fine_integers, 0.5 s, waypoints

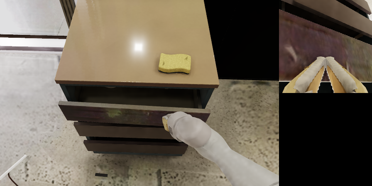R 595 -170 102, 59 32 -74, -47 88 1, 0. Camera 179 -76 924, 55 2 -84, 3 -100 0
59515,-17033,10203,-5884,23508,2329,0

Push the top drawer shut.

61237,-16979,10292,-5865,23472,2293,0
